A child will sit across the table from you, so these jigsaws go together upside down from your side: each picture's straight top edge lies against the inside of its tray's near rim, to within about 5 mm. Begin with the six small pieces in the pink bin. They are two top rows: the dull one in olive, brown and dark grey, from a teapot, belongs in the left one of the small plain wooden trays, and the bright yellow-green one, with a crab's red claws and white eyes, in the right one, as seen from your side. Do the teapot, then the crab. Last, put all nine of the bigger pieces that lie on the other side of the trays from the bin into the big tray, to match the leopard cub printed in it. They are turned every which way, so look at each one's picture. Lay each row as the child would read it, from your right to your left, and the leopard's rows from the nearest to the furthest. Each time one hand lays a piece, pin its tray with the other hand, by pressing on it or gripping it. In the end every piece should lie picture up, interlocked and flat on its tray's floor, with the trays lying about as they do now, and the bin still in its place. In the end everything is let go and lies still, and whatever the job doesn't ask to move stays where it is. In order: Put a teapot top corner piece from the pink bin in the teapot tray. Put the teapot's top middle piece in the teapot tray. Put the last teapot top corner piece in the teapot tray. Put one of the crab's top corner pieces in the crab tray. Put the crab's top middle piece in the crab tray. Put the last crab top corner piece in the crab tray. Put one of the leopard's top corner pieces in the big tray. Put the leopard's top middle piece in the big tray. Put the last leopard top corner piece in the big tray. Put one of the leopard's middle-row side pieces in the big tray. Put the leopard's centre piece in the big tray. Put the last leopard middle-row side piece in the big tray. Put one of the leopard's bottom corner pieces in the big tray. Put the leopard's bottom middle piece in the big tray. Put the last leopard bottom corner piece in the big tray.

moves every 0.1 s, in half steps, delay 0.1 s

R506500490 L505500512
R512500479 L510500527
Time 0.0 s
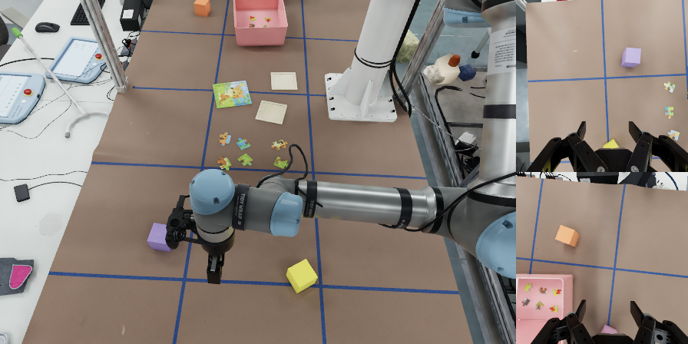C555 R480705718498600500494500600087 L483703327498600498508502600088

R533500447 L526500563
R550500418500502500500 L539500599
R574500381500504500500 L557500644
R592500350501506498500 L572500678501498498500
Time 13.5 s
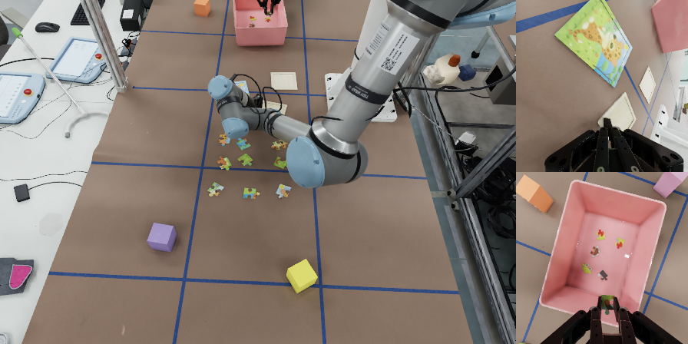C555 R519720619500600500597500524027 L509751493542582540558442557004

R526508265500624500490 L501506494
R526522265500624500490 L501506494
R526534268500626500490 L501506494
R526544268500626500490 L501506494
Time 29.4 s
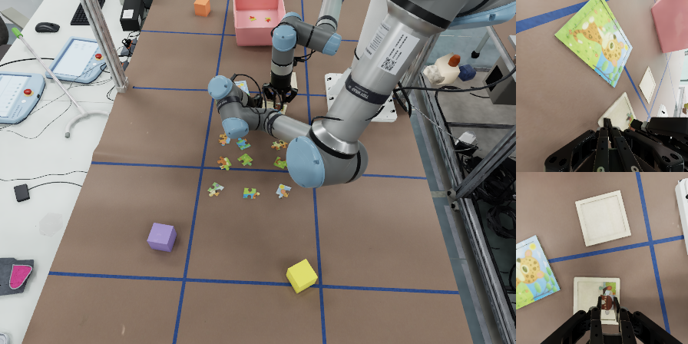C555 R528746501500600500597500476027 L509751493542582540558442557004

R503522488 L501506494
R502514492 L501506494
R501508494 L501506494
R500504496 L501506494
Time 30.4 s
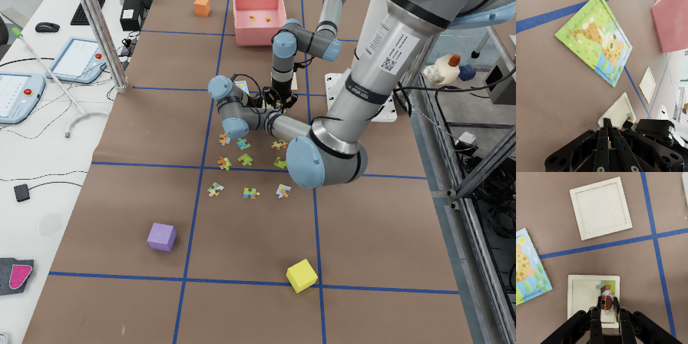C555 R528751498500600500597500476027 L509751493542582540558442557004

L501506494
L501506494
L501506494
L501506494
L501506494
L501506494
R500500500500502500490 L501506494
R500500500500504500490 L501506494
L501506494
L501506494
L501506494
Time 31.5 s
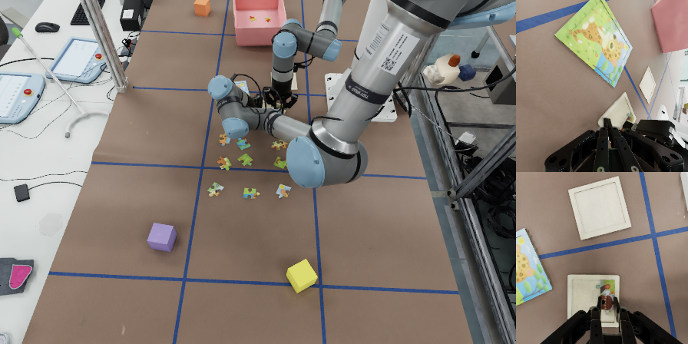C555 R528751498500600499597500475027 L509751493542582540558442557004

L501506494
L501506494
L501506494
L501506494
L501506494
L501506494
L501506494
L501506494
L501506494
L501506494
L501506494
L501506494
R500500500500500500514 L501506494
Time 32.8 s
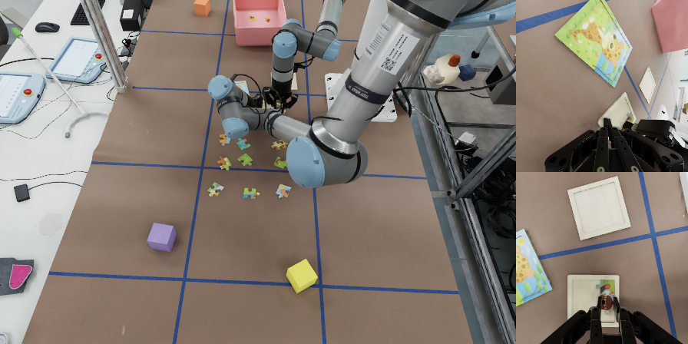C555 R528751498500600499597500475027 L509751493542582540558442557004

R500500500500500500508 L501506494
R500500500500500500508 L501506494
R500500500500500500508 L501506494
R500500500500500500508 L501506494
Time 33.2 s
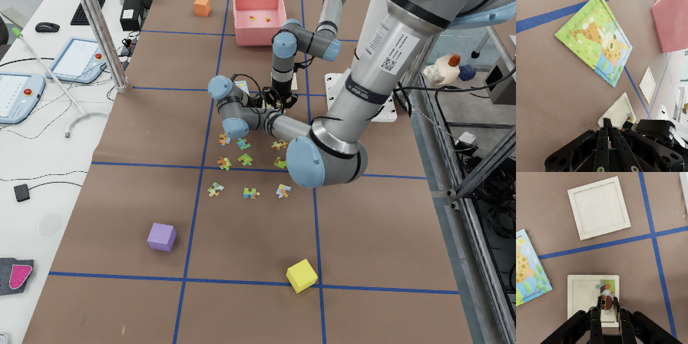C555 R528751498500600499597500475033 L509751493542582540558442557004

L501506494
L501506494
L501506494
L501506494
L501506494
L501506494
L501506494
L501506494
L501506494
L501506494
R499486502 L501506494
R500472504 L501506494
R496446535500496500500 L501506494
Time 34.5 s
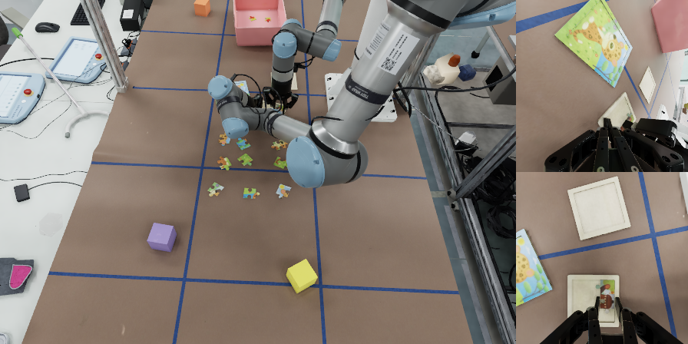C555 R528751498500600499597500475035 L509751493542582540558442557004

R492426565500490500500 L501506494
R483420620500476500500 L501506494
R479418664500462500500 L501506494
R476424697500450500500 L501506494
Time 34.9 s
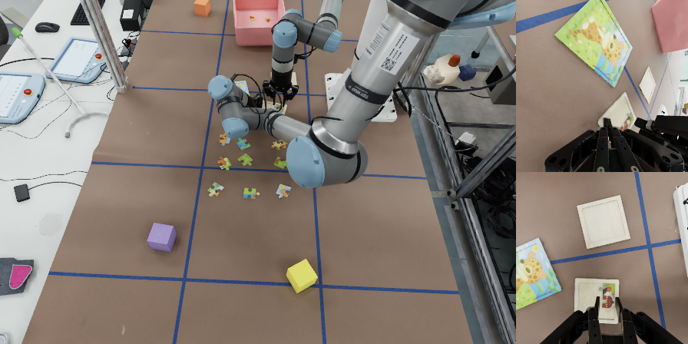C555 R528743505500600499598500479035 L509751493542582540558442557004

R475430719500442500500 L501506494
R473434730500438500500 L501506494
R474436735502436501500 L501506494
R473438737502434501500 L501506494
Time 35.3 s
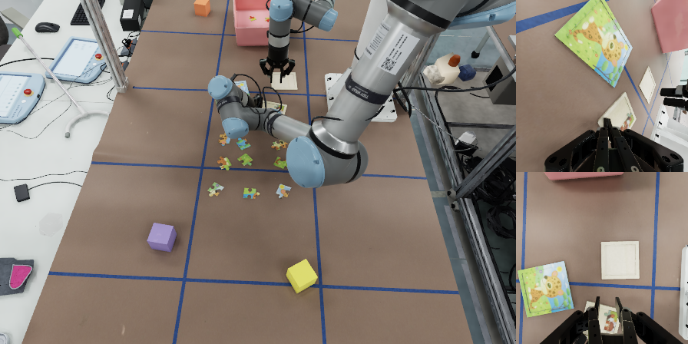C555 R525735529500600499600500502035 L509751493542582540558442557004

R474438739502434501500 L501506494
R474438739500432500500 L501506494
R474438739500432500500 L501506494
R474442739500432500500 L501506494
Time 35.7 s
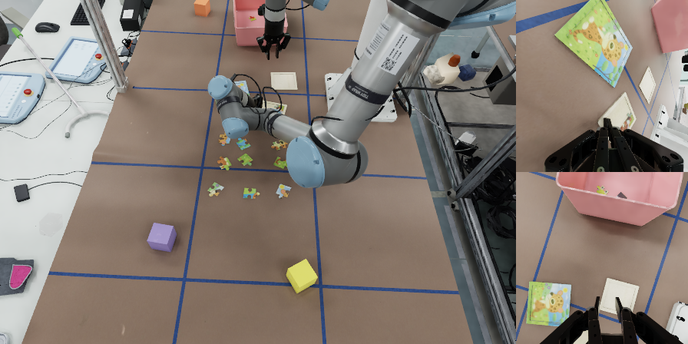C555 R522728558500600500596500529035 L509751493542582540558442557004

R474446739500432500500 L501506494
R474456739500432500500 L501506494
R475464742500434500500 L501506494
R475484742500434500500 L501506494
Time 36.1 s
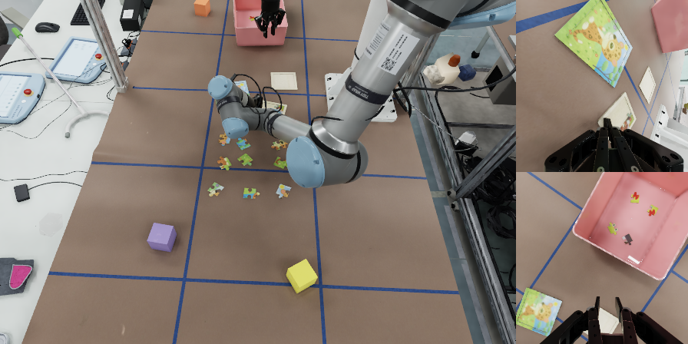C555 R518722586500600500583500555035 L509751493542582540558442557004

R476502740499434502500 L501506494
R480554710499436502500 L501506494
R482602679499438502500 L501506494
R488640627500450500500 L501506494
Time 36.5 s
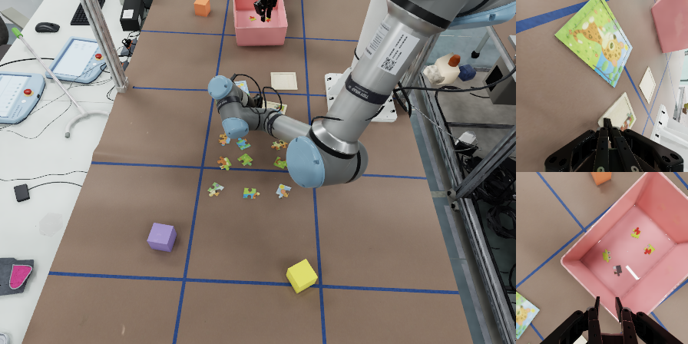C555 R515722614500600500565500576035 L509751493542582540558442557004

R493664584500462500500 L501506494
R497652549500476500500 L501506494
R499634525500486500500 L501506494
R501602514500492500500 L501506494
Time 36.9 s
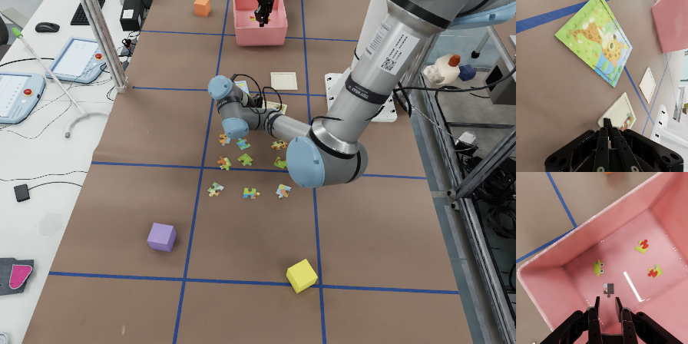C555 R514740626500600500551501586035 L509751493542582540558442557004

R500576507 L501506494
R500550504 L501506494
R499532502 L501506494
R499518502 L501506494
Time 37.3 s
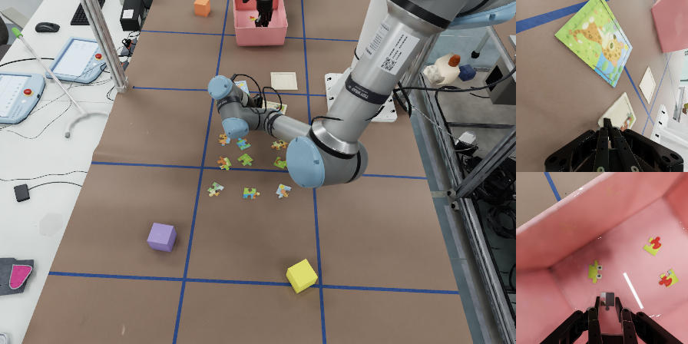C555 R514750627500600500549501587035 L509751493542582540558442557004

R500512500 L501506494
R500506500 L501506494
R500504500 L501506494
L501506494
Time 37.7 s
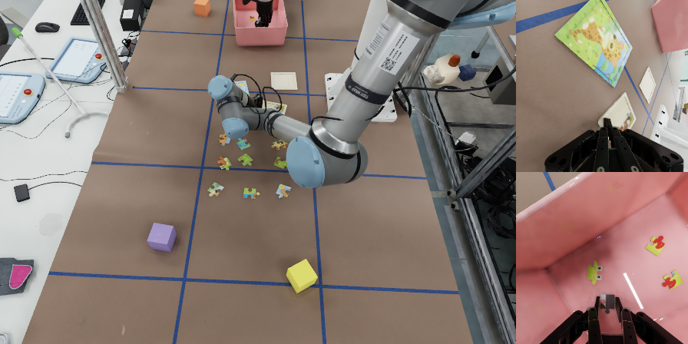C555 R514752627500600500549501587035 L509751493542582540558442557004

L501506494
L501506494
L501506494
L501506494
L501506494
L501506494
L501506494
L501506494
L501506494
L501506494
R500500500500500500489 L501506494
R500500500500500500489 L501506494
R500500500500500500489 L501506494
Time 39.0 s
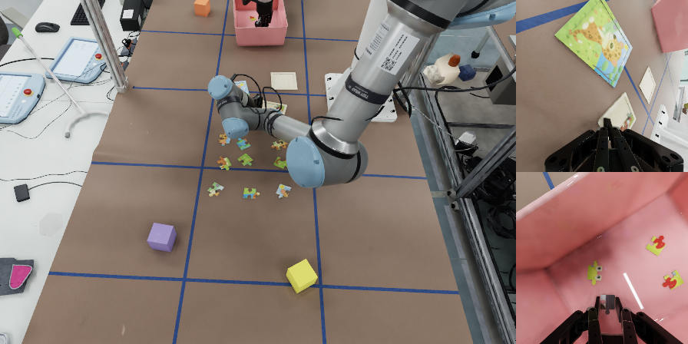C555 R514752627500600500549501587035 L509751493542582540558442557004

L501506494
R500500500500500500495 L501506494
L501506494
L501506494
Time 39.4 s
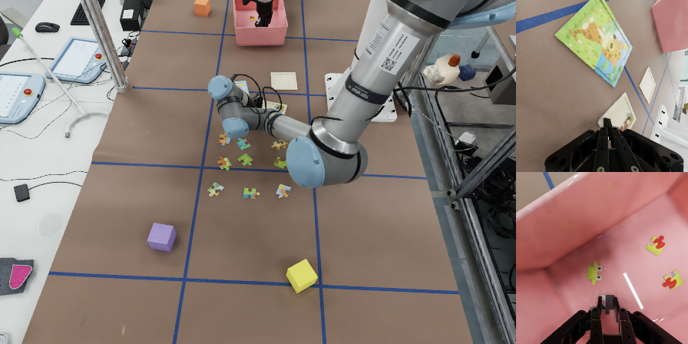C555 R514752627500600500549501587027 L509751493542582540558442557004

L501506494
L501506494
L501506494
L501506494
L501506494
L501506494
L501506494
L501506494
R500486500 L501506494
R500474500 L501506494
R500434500500498500500 L501506494
R499398502500496500500 L501506494
R501354491500472500473 L501506494
R502322480500448500473 L501506494
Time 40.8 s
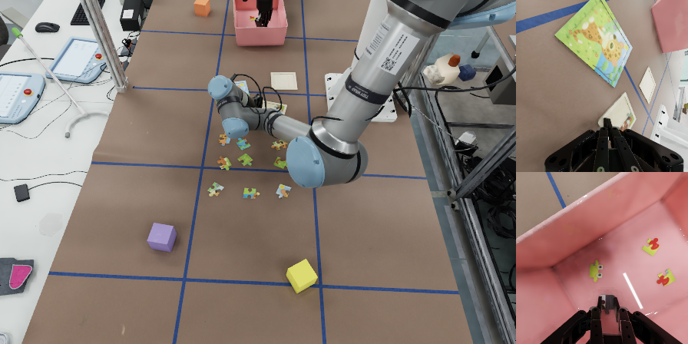C555 R514746627500600500548500588027 L509751493542582540558442557004

R506330439500416500473 L501506494
R511346402500394500490 L501506494
R514390360500376500490 L501506494
R517428332500366500490 L501506494
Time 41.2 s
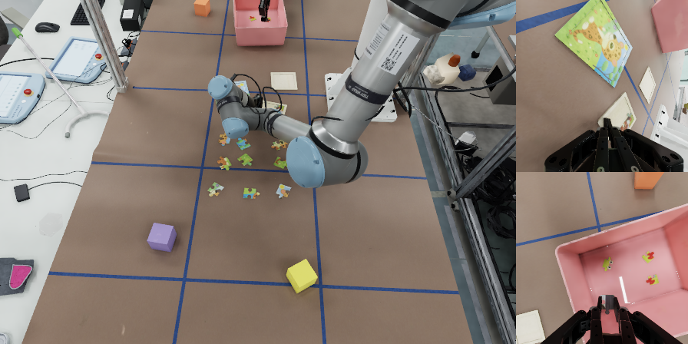C555 R515726620500600500520500598027 L509751493542582540558442557004

R520464310500360500490 L501506494
R520488299500358500490 L501506494
R520506294500356500490 L501506494
R521520293500356500490 L501506494
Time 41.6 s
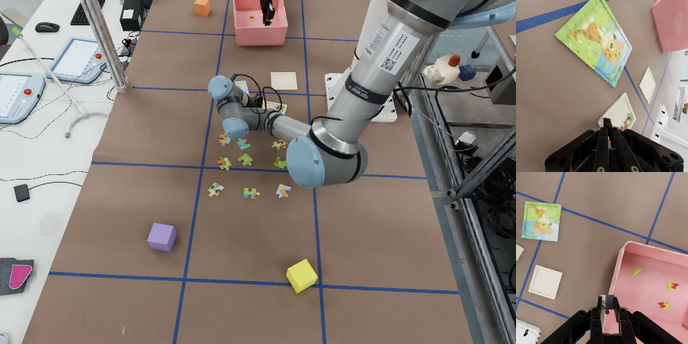C555 R516720602500600500471500596027 L509751493542582540558442557004

R521530293502356501490 L501506494
R521536293502356501490 L501506494
R521540293500356500490 L501506494
R521544293500356500490 L501506494
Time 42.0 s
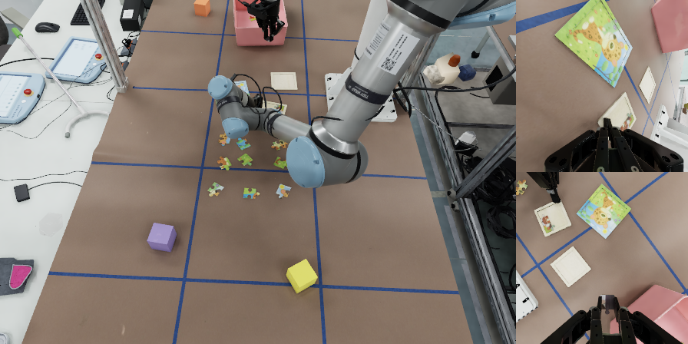C555 R519723574500600500417500556027 L509751493542582540558442557004

R521546293500356500490 L501506494
R520546294500356500490 L501506494
R522546295500356500490 L501506494
R520546294500356500490 L501506494
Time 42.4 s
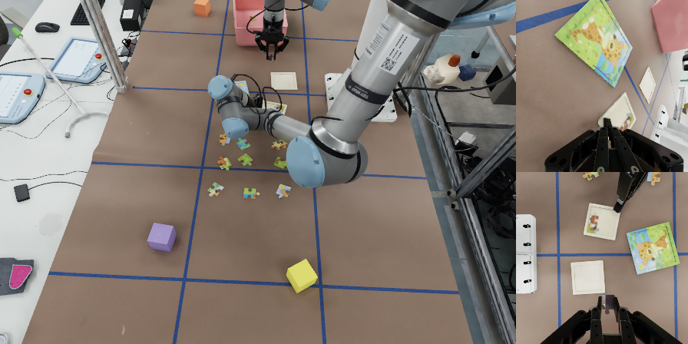C555 R521729549500600500400500499027 L509751493542582540558442557004

R521546293500356500490 L501506494
R521546293500356500490 L501506494
R521546293500356500490 L501506494
R521546293500356500490 L501506494
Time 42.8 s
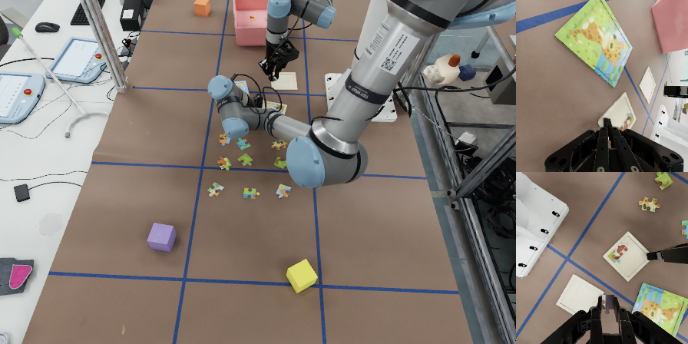C555 R523735525500600500418500443027 L509751493542582540558442557004

R520554306500374500490 L501506494
R519560317500394500490 L501506494
R514564356500424500490 L501506494
R512566389500450500490 L501506494
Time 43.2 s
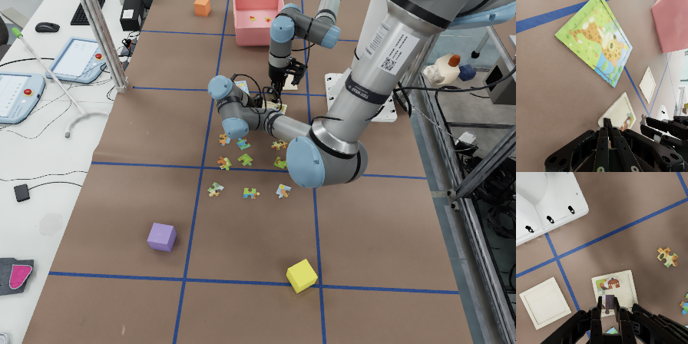C555 R525741501500600500459500409027 L509751493542582540558442557004

R509558429500470500490 L501506494
R505550459500484500490 L501506494
R503536479500492500490 L501506494
R502524489 L501506494
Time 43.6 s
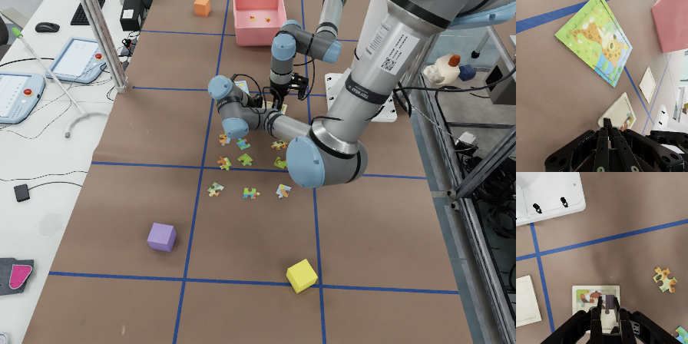C555 R526748491500600500474500403027 L509751493542582540558442557004

R501514494 L501506494
R500510496 L501506494
R501506498 L501506494
L501506494
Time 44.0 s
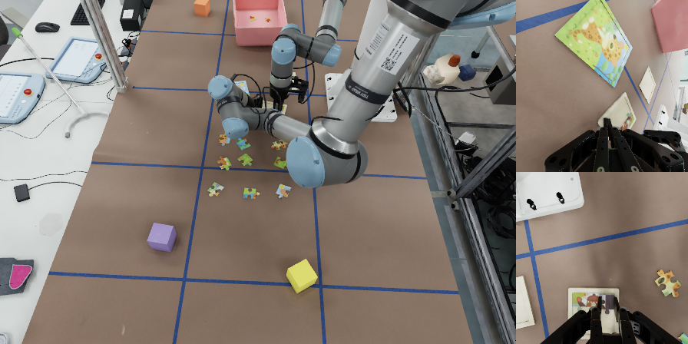C555 R527751490500600500475500403027 L509751493542582540558442557004

L501506494
L501506494
L501506494
L501506494
L501506494
L501506494
L501506494
L501506494
L501506494
L501506494
L501506494
R498500499 L501506494
L501506494
L501506494
L501506494
L501506494
L501506494
L501506494
L501506494
L501506494
L501506494
L501506494
L501506494
L501506494
L501506494
L501506494
L501506494
L501506494
R500500500500500500514 L501506494
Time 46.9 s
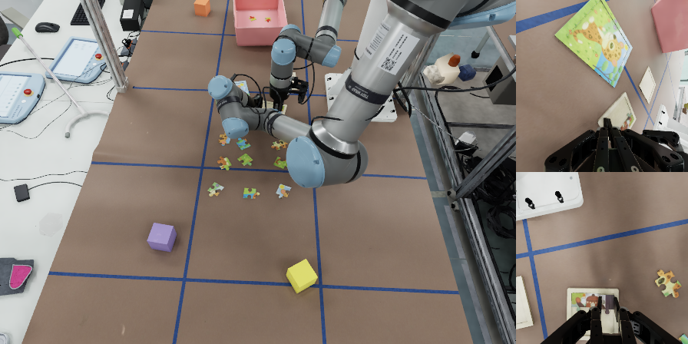C555 R526751490500600500475500403027 L509751493542582540558442557004

R500500500500500500508 L501506494
R500500500500500500508 L501506494
R500500500500500500508 L501506494
R500500500500500500507 L501506494
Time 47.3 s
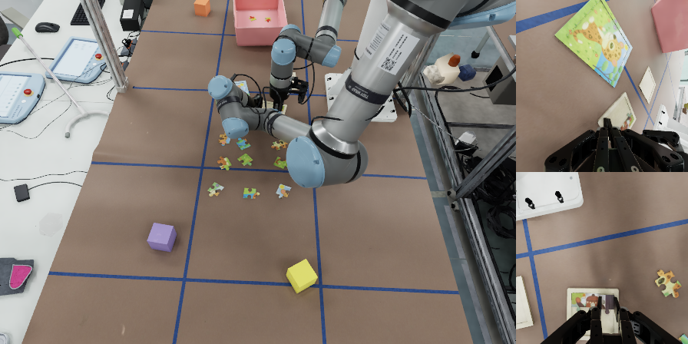C555 R526751490500600500475500403032 L509751493542582540558442557004

L501506494
L501506494
L501506494
L501506494
L501506494
L501506494
L501506494
L501506494
L501506494
L501506494
R499486502 L501506494
R500472504 L501506494
R494448534 L500502496
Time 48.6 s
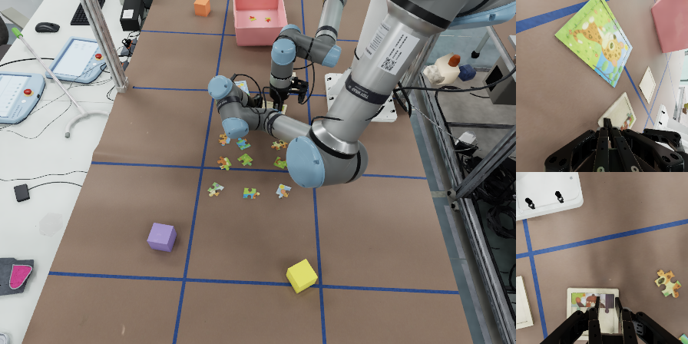C555 R526751490500600500475500403035 L509751493542582540558442557004

R491428564500504500500 L500498500
R483424617500510500500 L503488506
R478424661500516500500 L506476513498498499496
R471430696500524500500 L522470554498490499514
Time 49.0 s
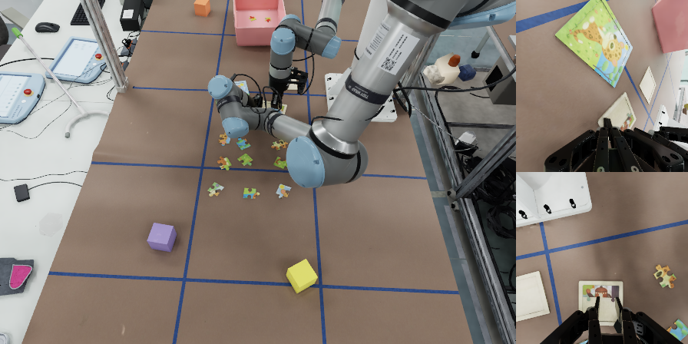C555 R525743496500600500474500403035 L509751493541582540558442558004

R470436719500528500500 L536466593500484500500
R469440729500532500500 L556474642500474500500
R467442735500532500500 L569478684500466500500
R469442736500534500500 L576486699502464501490
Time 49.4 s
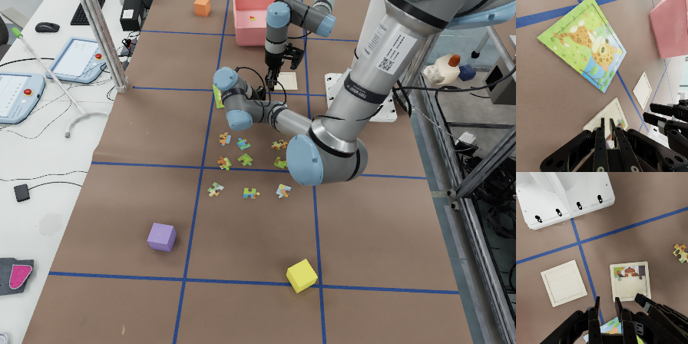C555 R521735521500600500464500407035 L513748503539582542554443562017

R468444738500534500500 L579492703502462501487
R468444738500534500500 L567500675503468499487
R468444738500534500500 L556506646503476499487
R468444738500534500500 L540514602501484498500
